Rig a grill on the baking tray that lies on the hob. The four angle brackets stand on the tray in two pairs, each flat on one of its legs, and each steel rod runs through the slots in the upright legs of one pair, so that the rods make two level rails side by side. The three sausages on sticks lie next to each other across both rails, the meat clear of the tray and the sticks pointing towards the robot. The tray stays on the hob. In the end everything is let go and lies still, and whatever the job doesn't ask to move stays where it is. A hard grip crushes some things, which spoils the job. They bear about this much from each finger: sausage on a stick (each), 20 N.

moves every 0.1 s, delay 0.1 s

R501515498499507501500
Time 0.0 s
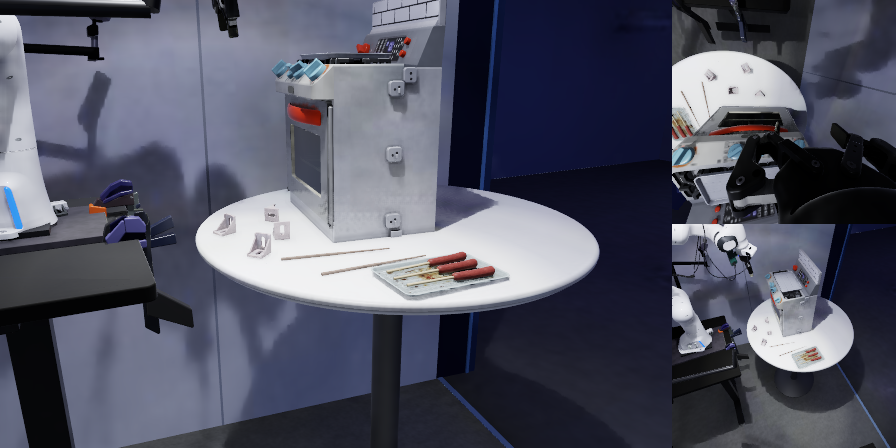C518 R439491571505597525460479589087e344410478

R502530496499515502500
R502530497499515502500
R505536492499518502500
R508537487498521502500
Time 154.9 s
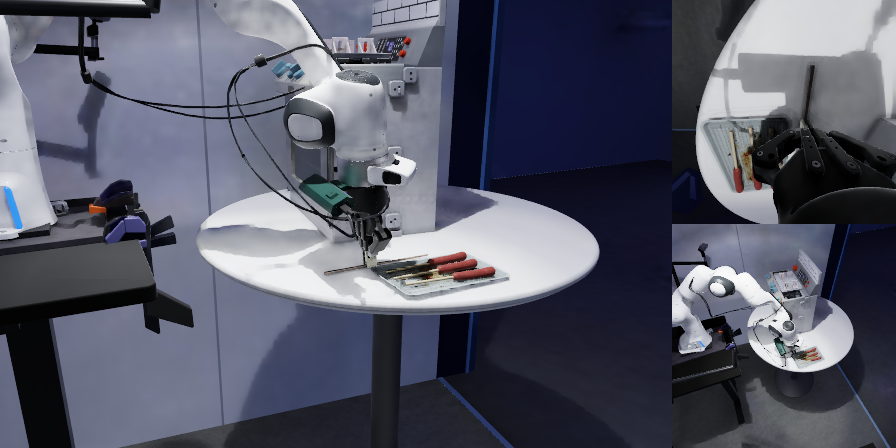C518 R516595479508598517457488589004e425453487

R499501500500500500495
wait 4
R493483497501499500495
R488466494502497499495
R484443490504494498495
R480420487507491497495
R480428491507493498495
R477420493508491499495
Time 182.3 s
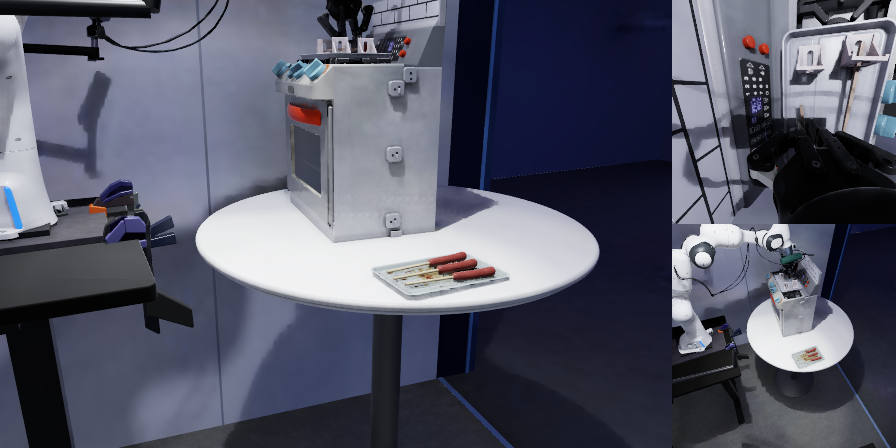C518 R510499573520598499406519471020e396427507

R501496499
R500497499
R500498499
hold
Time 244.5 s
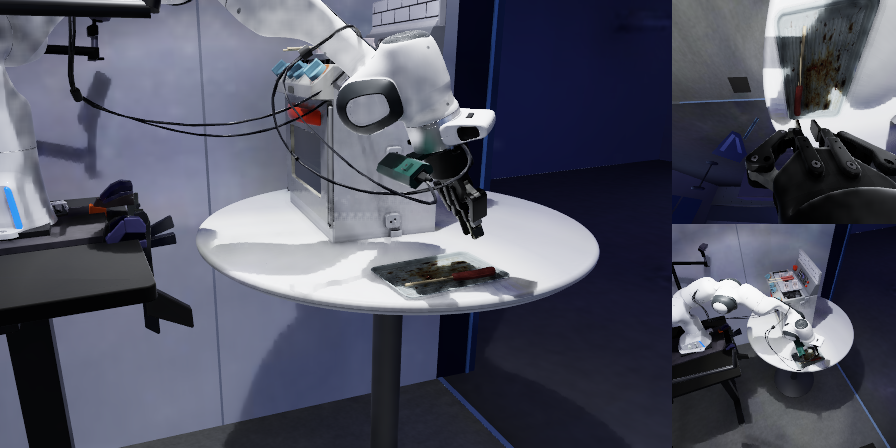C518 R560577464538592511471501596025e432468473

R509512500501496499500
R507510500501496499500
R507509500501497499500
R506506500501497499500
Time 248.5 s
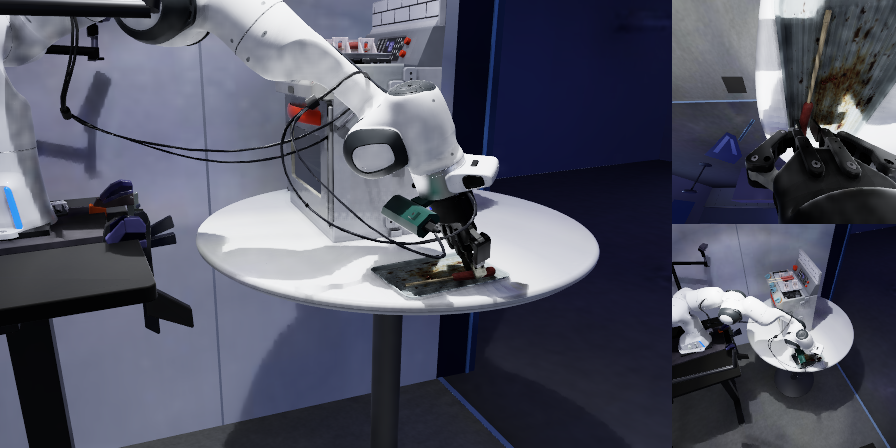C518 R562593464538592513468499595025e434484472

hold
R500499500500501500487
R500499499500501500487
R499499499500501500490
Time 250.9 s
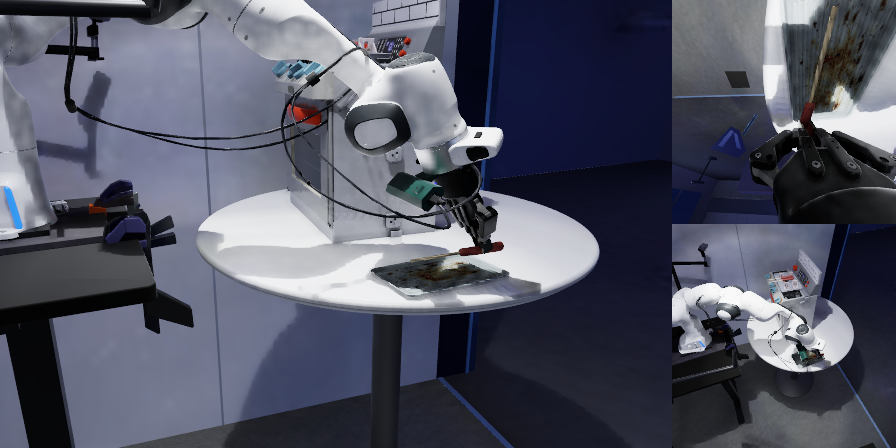C518 R565580464542590512470501595012e433476472

R489493501500499504500
R490497501500499504500
R491498502500499504500
R493498502500499504500
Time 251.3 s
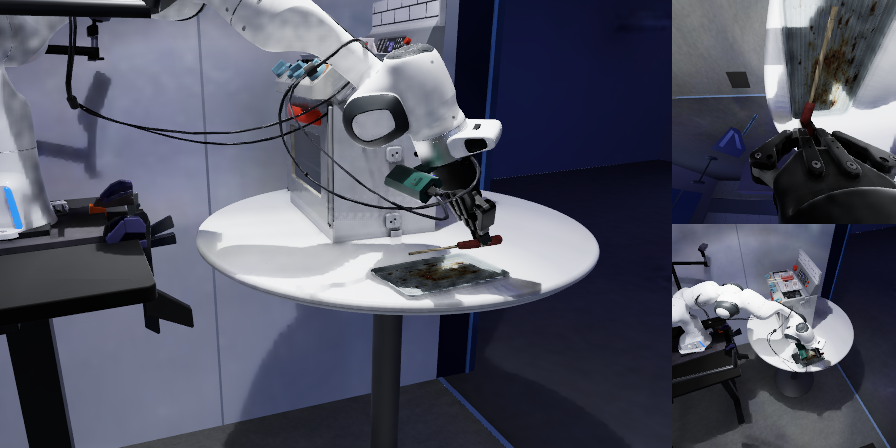C518 R564579464541590512470501595012e433473472

R494497502500499504500
R495496501500499503500
R496497501
R497499500
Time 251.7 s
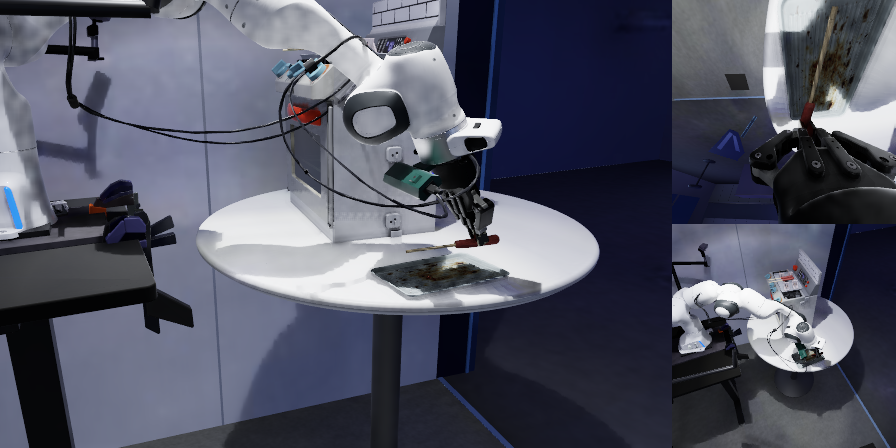C518 R563578464539591513469500595012e433472472

hold
hold
hold
hold
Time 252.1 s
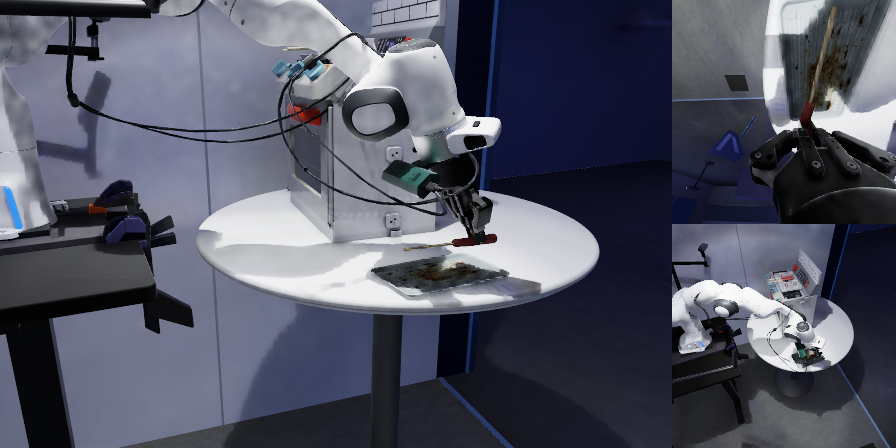C518 R562578464538592513469500595012e432471472

hold
R502500500
R502500500
R502500500
R502500500
R502500500
R502500500
R502500500
R502500500
R502500500
R502500500
R502500500
R495484502
R489468503
R480449510500502500500
R471436516
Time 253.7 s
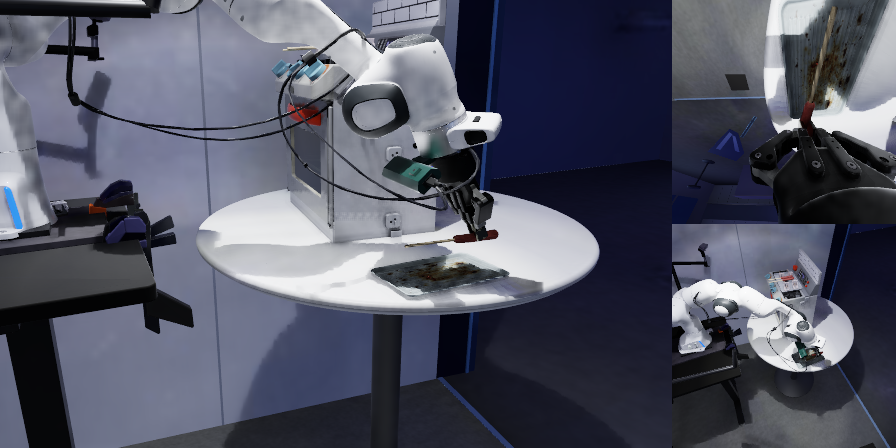C518 R563573464539591513469500595012e431467473

R462429524
R456428528499502502500
R451430530499502502500
R449433531499502503500
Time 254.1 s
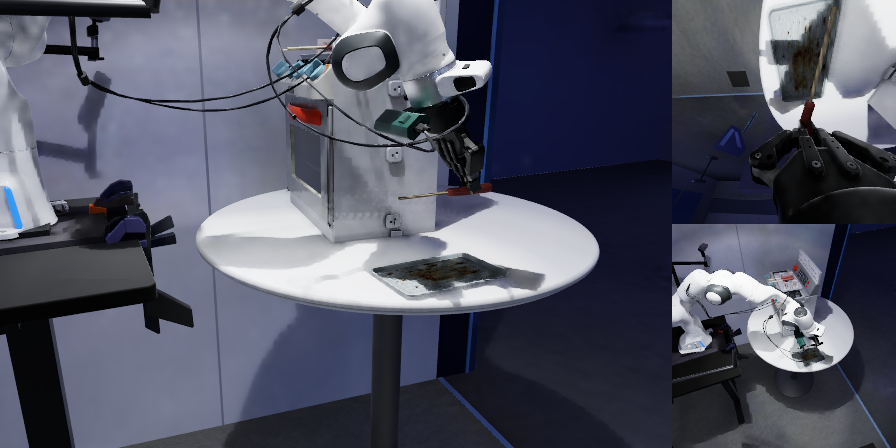C518 R559554471541591512470500596012e425453476

R448436532500502503500
R448438533500502503500
R449440535500501503500
R450442536500501503500
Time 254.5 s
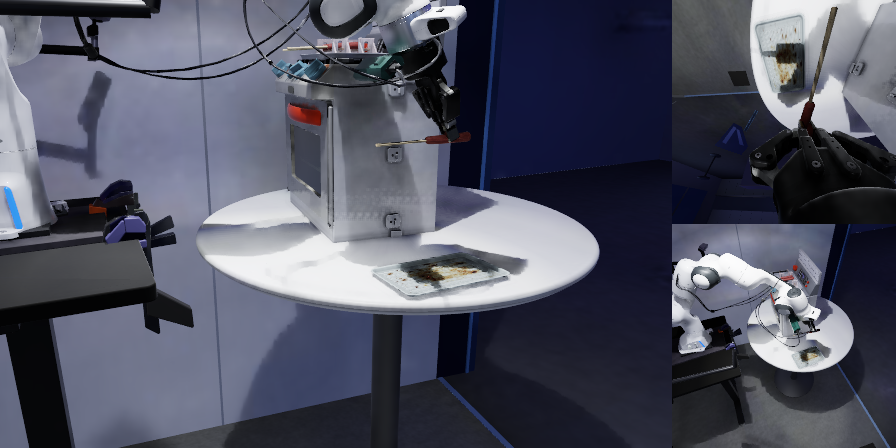C518 R549531483541590511473501596012e412435482

R451443539500501503500
R452445540500501503500
R453447543
R454448544
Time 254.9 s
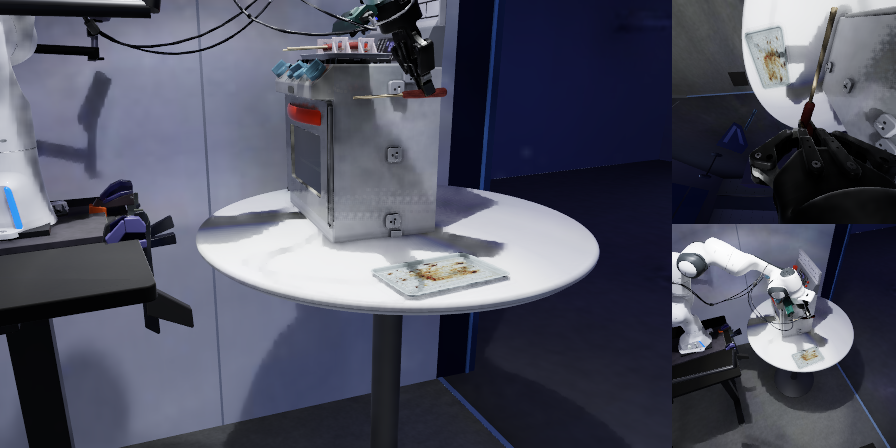C518 R541516494541591511474501596012e401425485

R455451546
R456453548
R457456550
R458458552500499502500
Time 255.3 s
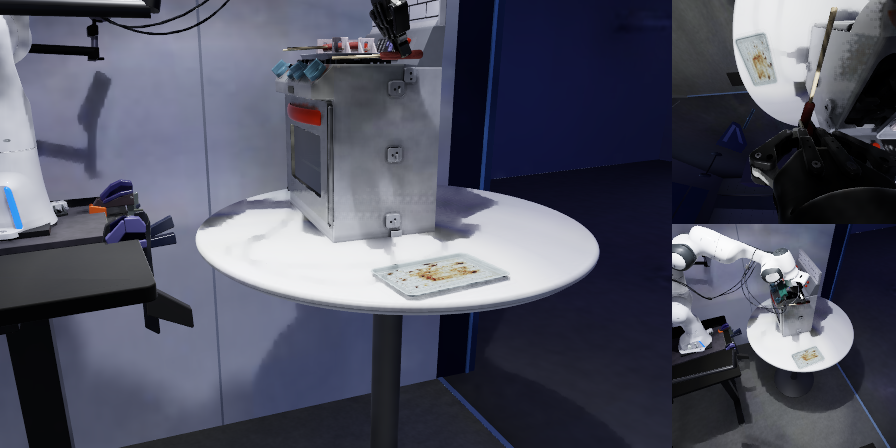C518 R530497510540591511474500597012e389418487

R462466549
R466474545
R470480541500498502500
R477489528
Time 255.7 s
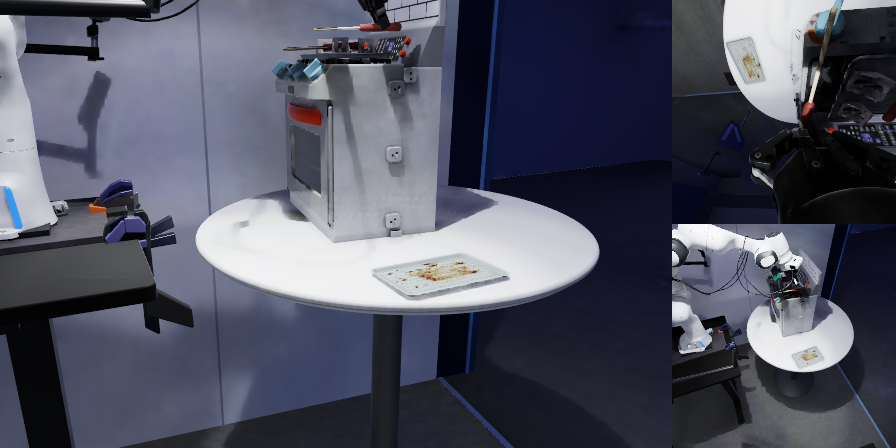C518 R522486525540591511474500596012e382415488

R479491529
R479491532
R477489540499498501500
R480491533
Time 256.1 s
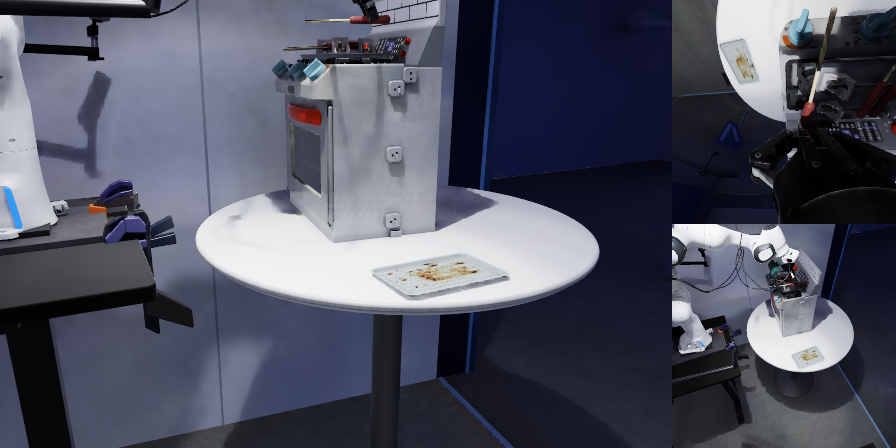C518 R518483534540591511473500596012e379414489

R481493536
R482497537
R482499542499498502500
R483507543499497502500
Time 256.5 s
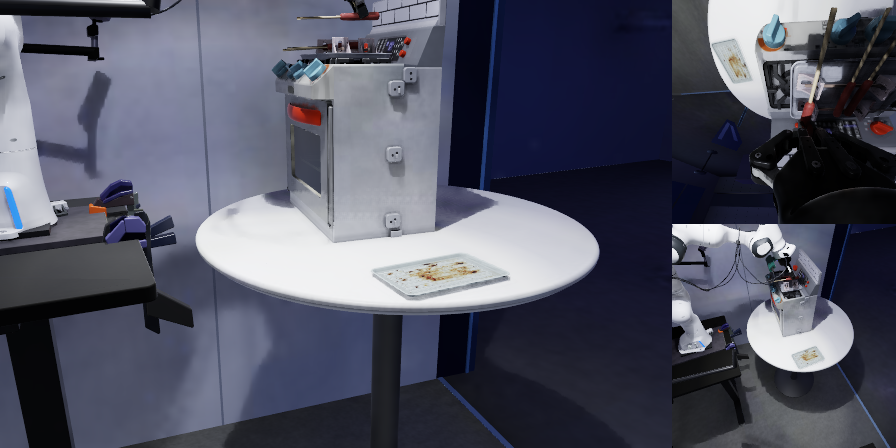C518 R513482545540591512472500596012e378414490

R486513540499497502500
R491515530
R496521519
R499522512
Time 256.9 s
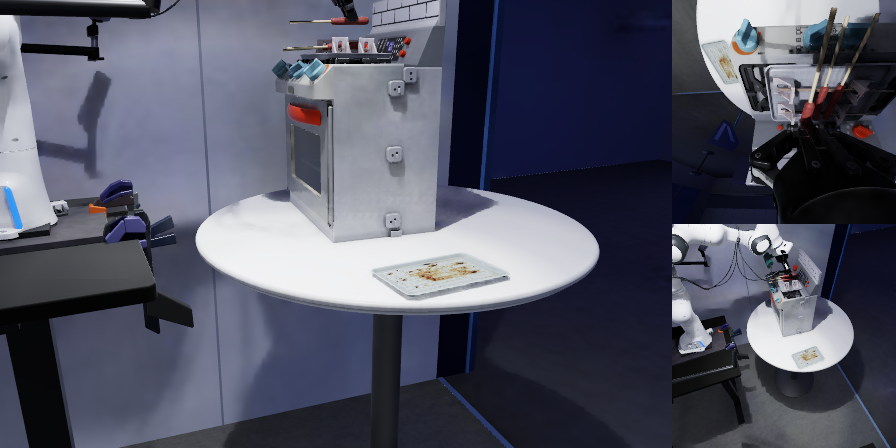C518 R509484554539591512471500596012e378414492

R501521508
R501519507
R500518507
R499516506
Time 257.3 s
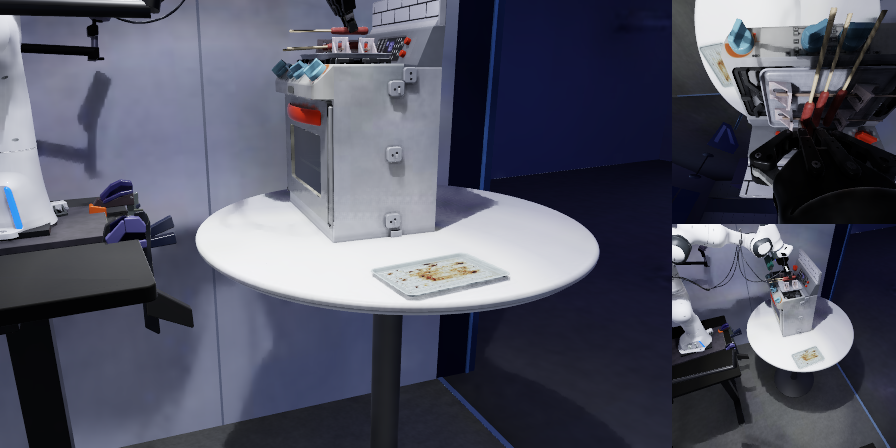C518 R510489555538592511471500596012e380415493

R499515506
R498515506
R499513505
R499512505
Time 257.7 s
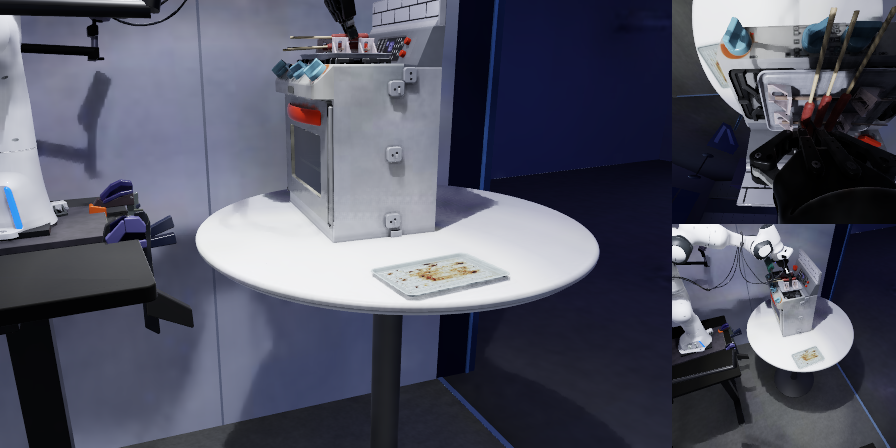C518 R510492555538592511471500596012e380415494

R499511505
R499509505
R499508505
R499506505
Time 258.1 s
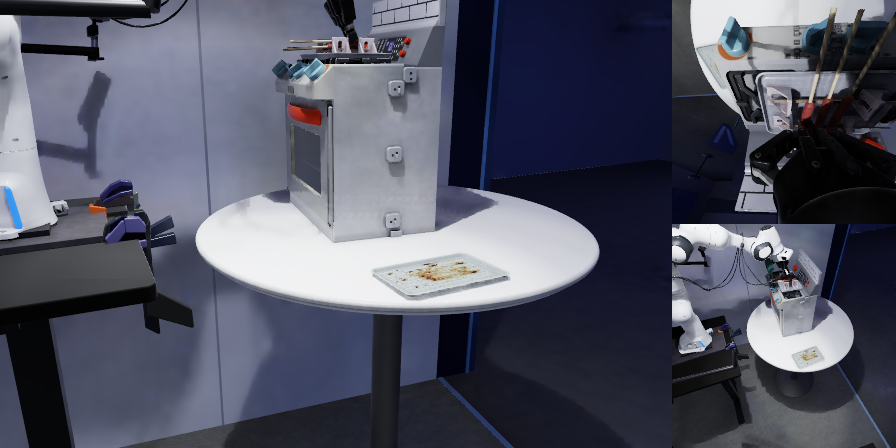C518 R510493555538592511471500596012e381415494

R499505505
R499505505
R499505505
R498505505
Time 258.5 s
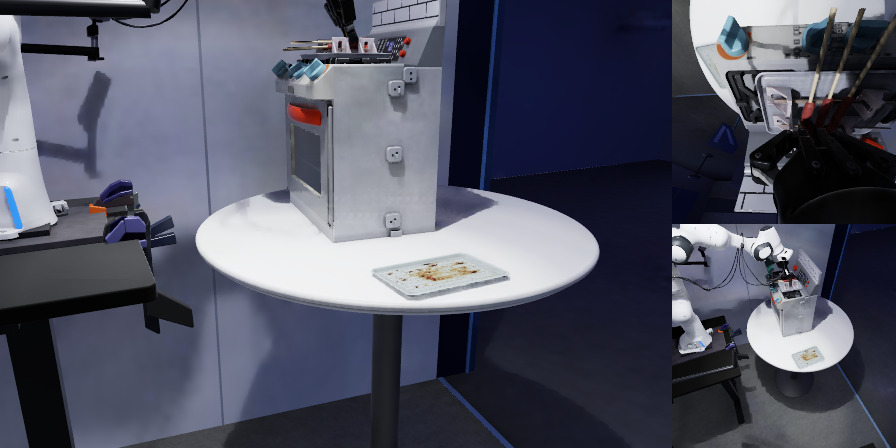C518 R510494555538592511471500596012e381415494

R499504503
R499502502
hold
R500499500500499500508
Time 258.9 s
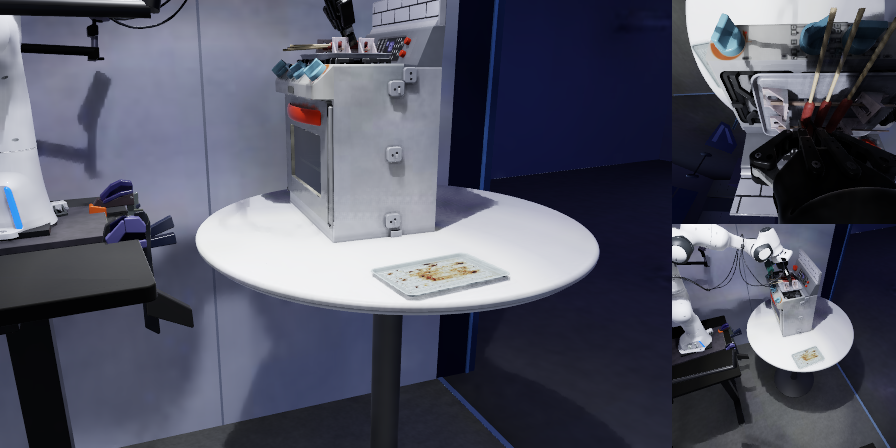C518 R509495557538592512470500595012e381415494

R500499499500500500508
R500499499500500500505
hold
hold
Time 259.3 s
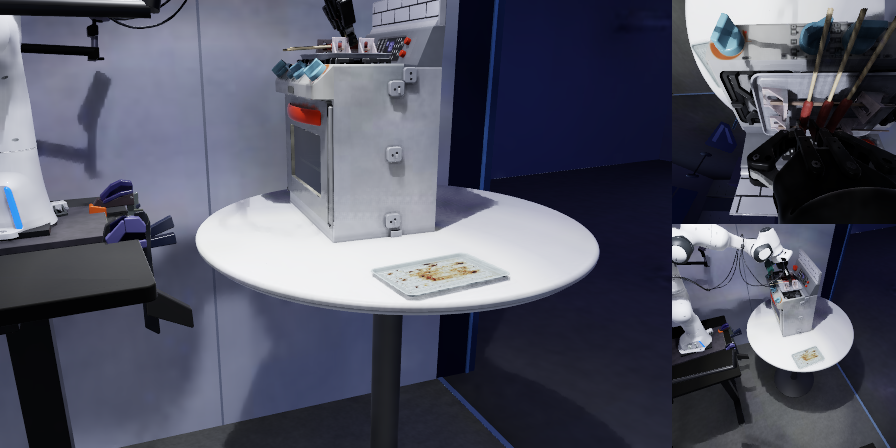C518 R509495557538592512470500595020e381415494

hold
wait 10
R500493500
R500487500
R499476500
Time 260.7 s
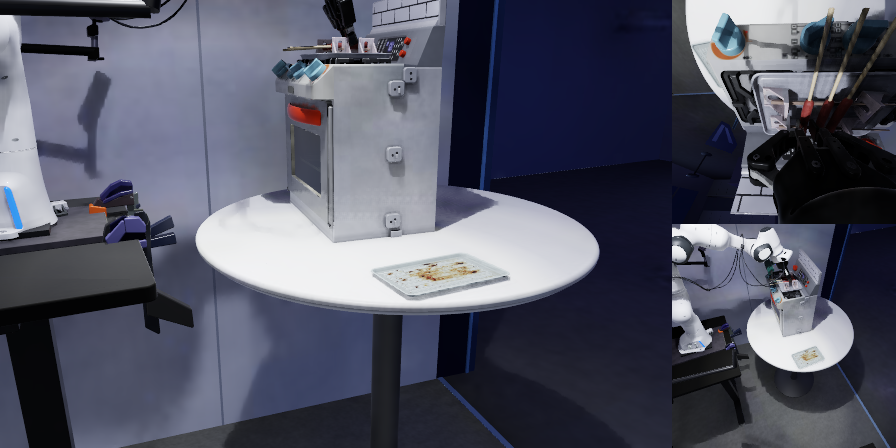C518 R509494556539591512470500595020e380415494

R498467499
R494460497
R491455497
R486455495
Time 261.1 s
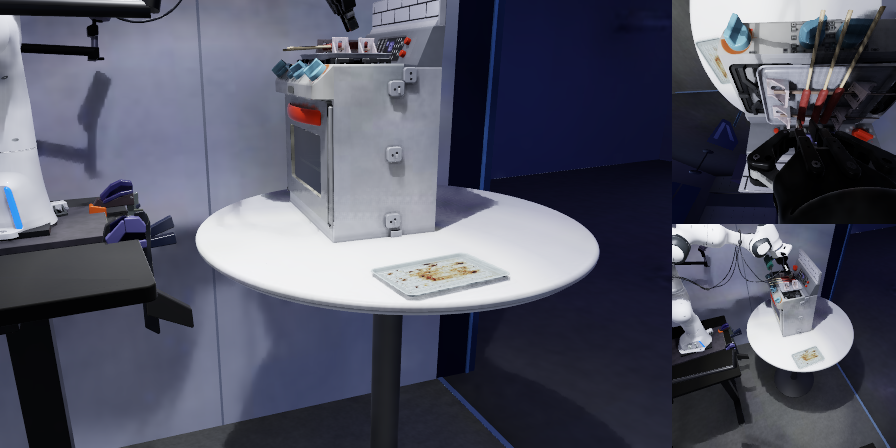C518 R509484556541591512471500596020e377414492

R482457494
R478463493500499503540
R476468492500498503540
R481480495500498503536
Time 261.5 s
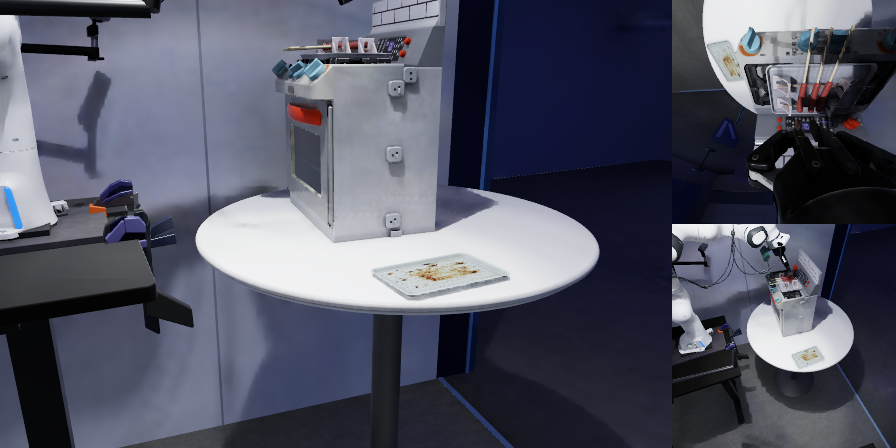C518 R505472553541590512471501596028e373412490

R486491498500499503526
R491500501500499503517
R493506502500499503507
R494507502500499503500
